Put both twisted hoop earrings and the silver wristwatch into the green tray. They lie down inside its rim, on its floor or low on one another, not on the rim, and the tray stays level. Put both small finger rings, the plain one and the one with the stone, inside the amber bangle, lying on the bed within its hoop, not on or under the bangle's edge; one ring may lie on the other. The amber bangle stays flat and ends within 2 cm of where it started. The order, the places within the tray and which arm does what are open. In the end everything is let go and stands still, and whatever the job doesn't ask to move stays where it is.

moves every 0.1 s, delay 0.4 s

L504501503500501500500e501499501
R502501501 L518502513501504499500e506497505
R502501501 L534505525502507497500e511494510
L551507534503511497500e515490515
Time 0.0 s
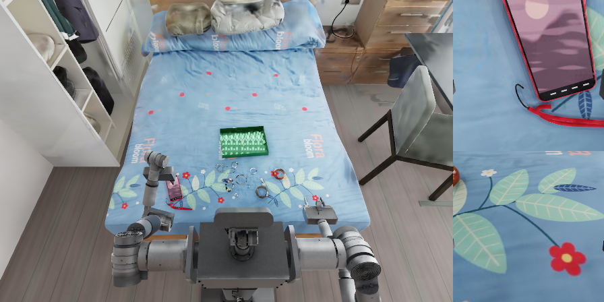C556 R613828392500538593600501499080e623801242 L405823413502600504600498499080e398802355

L565509538504513497500e519487518
L577510540505515496500e523484520
L585511538505516496500e526481522
L590511534505516497500e529477523
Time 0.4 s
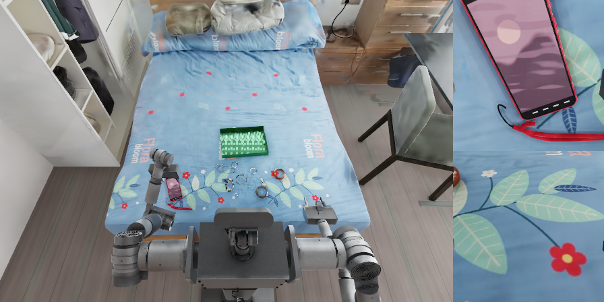C556 R613828392500538593600501499080e623801242 L415825420505600505600496492080e400800358

L590512530506516498500e530475523
L587513525507515498500e530473521
L580512521507514499500e530472519
L570512519507512500500e531471518
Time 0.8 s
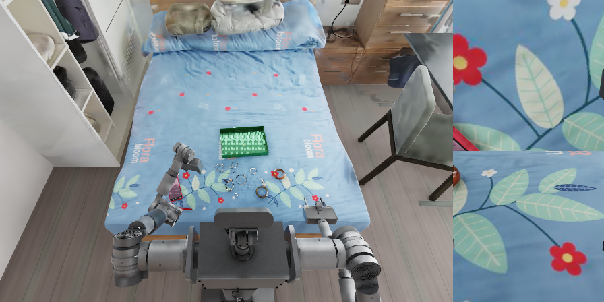C556 R613828392500538592600501499080e623801242 L448831437512599511595492470080e409793366

L559510518508510501500e529471515
L548508517508509501500e526474512
L538505516507507501500e523476509
L528502514506505501500e520480506
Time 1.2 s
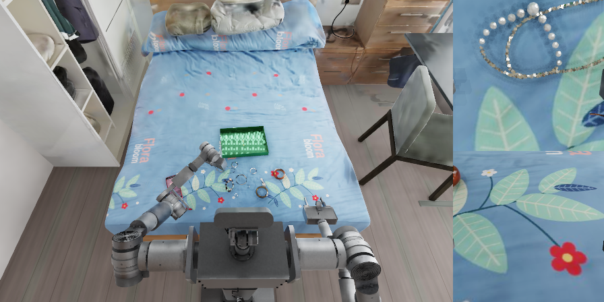C556 R613828392500538592600501499080e623801242 L483838448518597517586493450080e420782375

L520499512506504501500e515485504
L513498507504502501500e509491502
L506498503e505496501
L504497501
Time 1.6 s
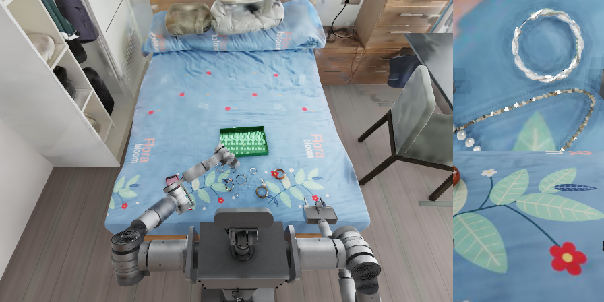C556 R613828392500538592600501499080e623801242 L501843456519595525580500440080e430773379

L504497500
L503498500
L503498500
L503498500
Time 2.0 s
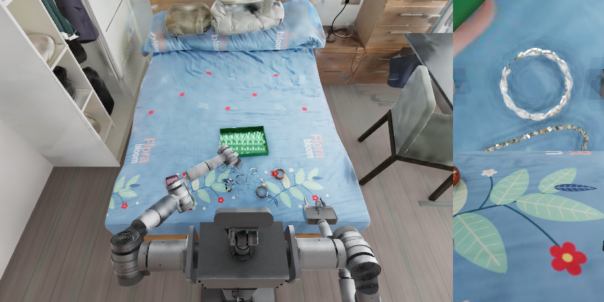C556 R613828392500538592600501499080e623801242 L504843458518594528578503438080e433769380

L503498500
L503498500
L502498500
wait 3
L502500499500501500474
L502501499500501500474
L501501499500500500492
L501500499
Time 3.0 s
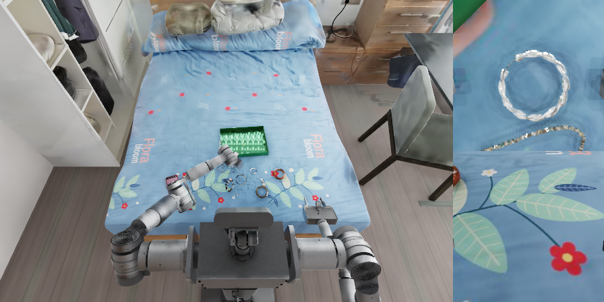C556 R613828392500538592600501499080e623801242 L505843458519594528578503438080e433769380

L502501499e505507495
Le505507495
L503502497
L501502499
